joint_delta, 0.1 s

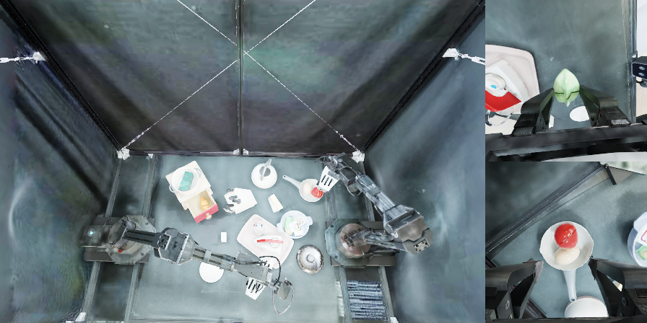R joints -64 -18 35 1 73 150, 224 -351 149, -2 -1 -100, -83 55 1, 55. L joints -15 51 -46 0 88 12, -144 -67 60, 2 4 -100, -89 46 0, 43. Camera -228 -13 1246, 45 0 -89, 1 -100 0

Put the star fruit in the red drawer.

R500500500500500500501 L499486492498501500484
